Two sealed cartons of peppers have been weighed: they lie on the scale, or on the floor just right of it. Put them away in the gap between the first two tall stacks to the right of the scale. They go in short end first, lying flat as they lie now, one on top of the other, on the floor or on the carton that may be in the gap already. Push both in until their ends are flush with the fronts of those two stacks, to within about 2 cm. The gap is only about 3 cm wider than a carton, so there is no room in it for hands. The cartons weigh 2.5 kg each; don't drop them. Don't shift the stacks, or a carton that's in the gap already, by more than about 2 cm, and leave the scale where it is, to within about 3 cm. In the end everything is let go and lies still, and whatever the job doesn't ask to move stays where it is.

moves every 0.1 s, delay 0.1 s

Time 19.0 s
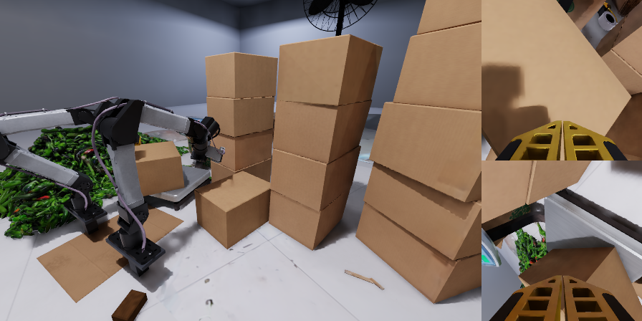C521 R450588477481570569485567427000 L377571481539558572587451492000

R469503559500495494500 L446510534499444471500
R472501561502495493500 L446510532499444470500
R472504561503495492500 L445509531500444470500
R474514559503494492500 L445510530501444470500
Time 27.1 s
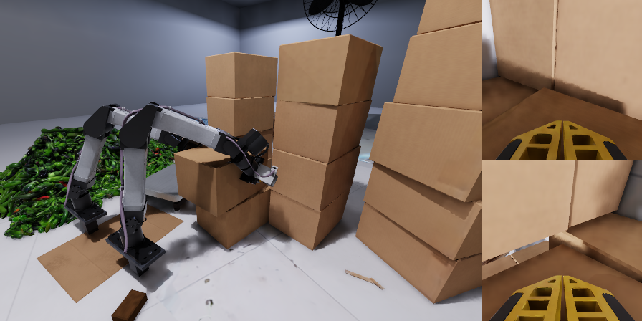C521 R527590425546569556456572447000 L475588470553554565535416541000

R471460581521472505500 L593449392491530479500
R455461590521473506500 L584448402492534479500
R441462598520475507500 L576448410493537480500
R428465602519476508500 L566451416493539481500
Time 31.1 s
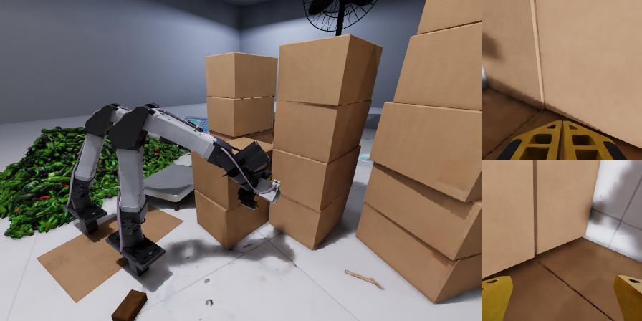C521 R521595398552571547460569439090 L468587479562552559539415534000

R445510452482471480500 L463496481
R442515471479466477500 L468499485
R441517484476462473500 L473501488500497500500
R441520501474459472500 L481502492500497500500
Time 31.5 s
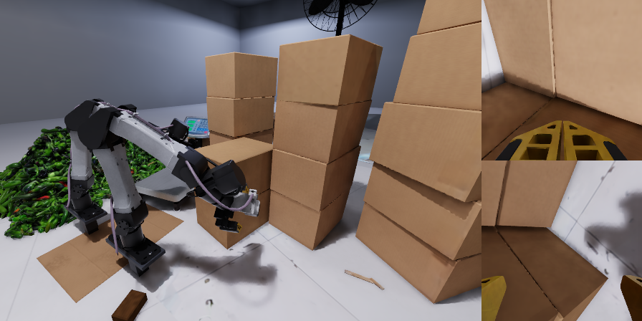C521 R500601382553571547490560421093 L457584473563552558539414533000

R443521511473458471500 L486504495499497500500
R447524532474460471500 L491505498499497501500
R452526546475462470500 L494505499499497501500
R457527558477466474500 L496505500500497501500
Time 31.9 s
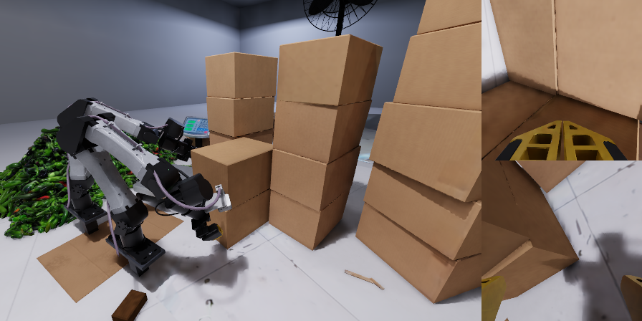C521 R479610392556565551545528415093 L455583472563551558539414534000

R461529559478472478500 L496506499500497501500
R471526549484482485500 L496506499500497501500
R480524537489492490500 L496506499500497501500
R491518521494501495500 L497505500
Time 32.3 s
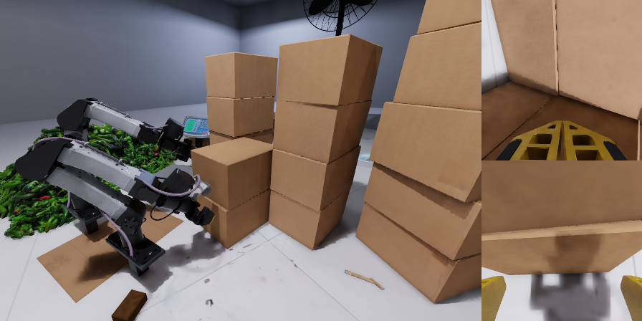C521 R469615410555561558571503430093 L454584472562551559539414534000

R495515511496505499500 L498503501
R504512506499506499500 L499502501
R510510508501505499500
R513504510503504499500 L500502500
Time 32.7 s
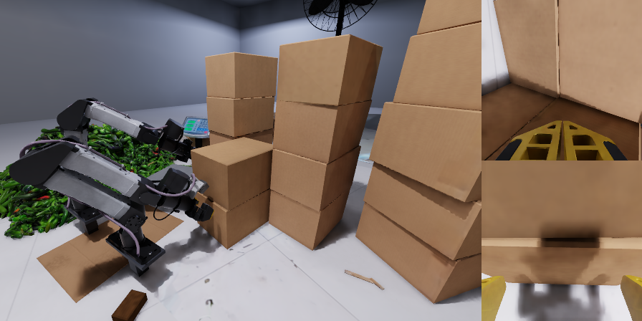C521 R470617415560556557570497429093 L454584472561551560538414535000

R513498514504502499500 L500502499
R518481519507500494500 L500502499
R524468525509499491500
R531457531511498487500
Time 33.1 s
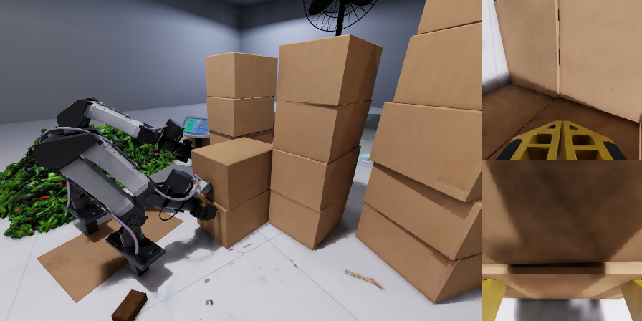C521 R473617417562554558569498428093 L454584472561551560538414535000

R540446538514498483500
R545448544516498482500
R550449548517498481500
R554450553517498482500
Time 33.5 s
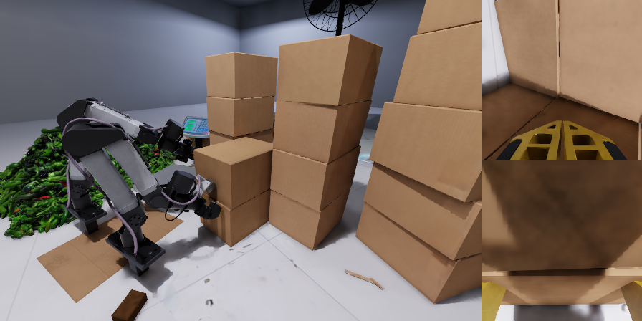C521 R478618422564548560569497428093 L454584472561551560538414535000

R557450555516499483500
R558450557516499484500
R558452558516499484500
R558452558515499485500
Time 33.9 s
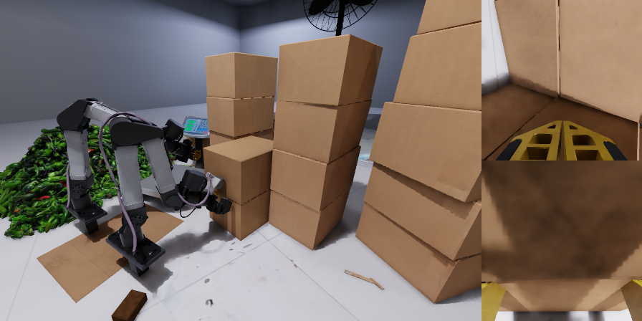C521 R490617433566541562569497428093 L454584472561551560538414535000

R557452558514500487500
R556452558513500488500
R554452557512500488500
R553452556512500489500
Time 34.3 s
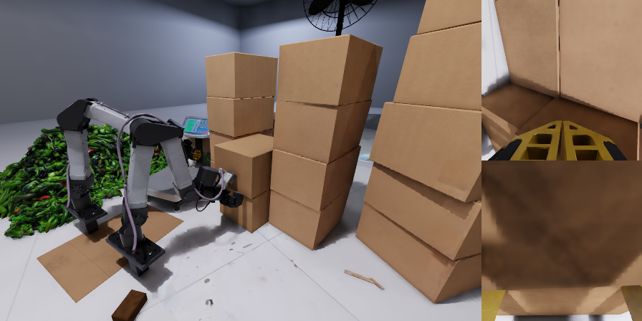C521 R500617442567540563569497428093 L454584472561551560538414535000

R551453556512500489500
R549453554512500489500
R500500500500500500500 L500500500
R500500500
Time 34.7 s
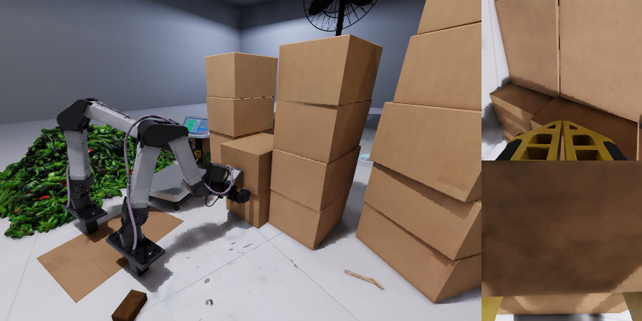C521 R502620444565545562570497428093 L454584472561552560538414535000

R506489508503500497500
R512482512504500495500
R507490506503500497500
R506491506503500497500
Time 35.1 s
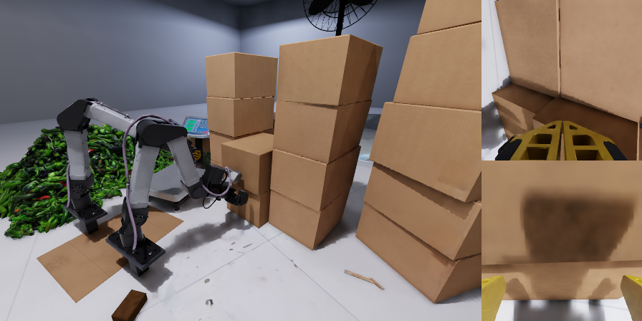C521 R503618445565543562570497428093 L454584472561552560538414535000

R506491507503500497500
R505492507502500498500
R505493507
R505493506
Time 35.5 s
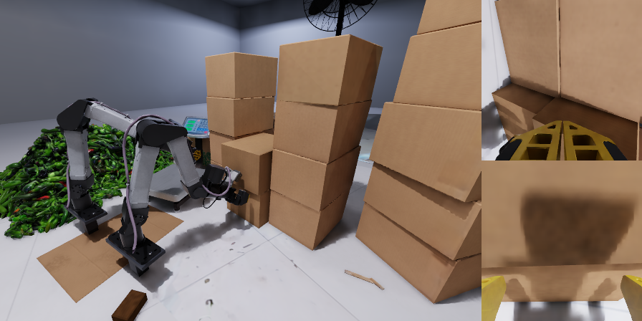C521 R503617445566542562570497428093 L454584472561552560538414535000

R504495504
R502499502
hold
hold
